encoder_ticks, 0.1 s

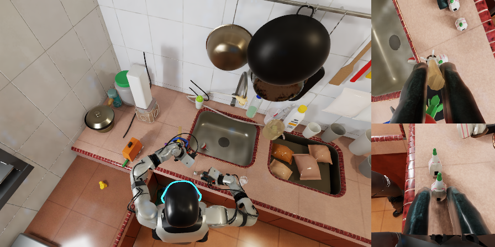R joints -4 -57 25 0 34 -2 46, 245 -129 20, 38 77 -51, 90 -44 1, 17. L joints -84 32 -71 17 -10 0 -62, 319 -42 109, 9 -50 -86, -63 64 -44, 12. Camera -105 -2 1131, 54 -2 -84, -1 -100 2
1997,1394,2333,2052,2435,2029,2567,17,1096,2409,1246,2240,1932,2053,1339,12

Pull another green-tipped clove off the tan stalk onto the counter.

1998,1392,2333,2051,2437,2031,2565,4,1096,2409,1246,2240,1932,2053,1339,0
